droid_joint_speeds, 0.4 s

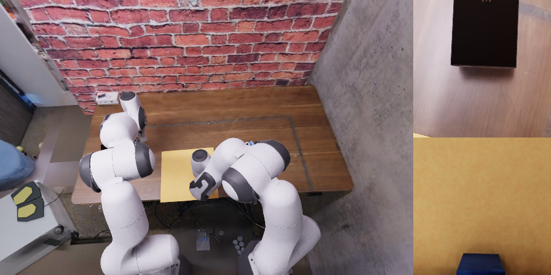R joints 31 25 4 -140 -7 165 21, 379 33 28, 0 0 -100, 92 -39 0, 42. L joints 6 30 2 -106 -1 136 -51, 638 339 145, 0 1 -100, 97 25 0, 76. Camera -109 9 1238, 53 -1 -85, -6 -100 -3

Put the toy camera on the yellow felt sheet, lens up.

[-0.06, -0.22, 0.07, -0.06, 0.05, -0.16, -0.05, 0.00, 0.00, 0.00, 0.00, 0.00, 0.00, 0.00, 0.00, 0.00]
